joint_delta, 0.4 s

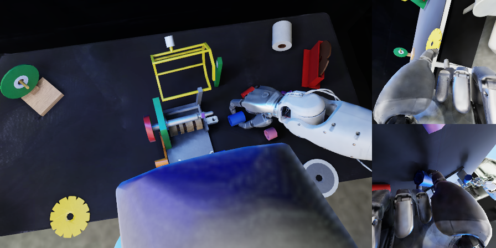R joints 64 -61 -6 96 -104 -4 4, 380 -160 18, -10 32 -94, -95 -31 0, 31, tips -48 -74 201, -46 -117 202, -26 -75 100, -5 -78 94, 13 -85 83. L joints 79 -111 -70 98 -4 8 27, 55 431 11, 63 -70 -34, -7 39 -92, 30, tips -44 77 196, -44 116 197, -25 76 99, -4 78 94, 15 84 84. Camera 175 37 814, 25 -3 -97, -13 -99 0

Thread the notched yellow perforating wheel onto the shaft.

R500500500500500500500469 L689503323464748649416498
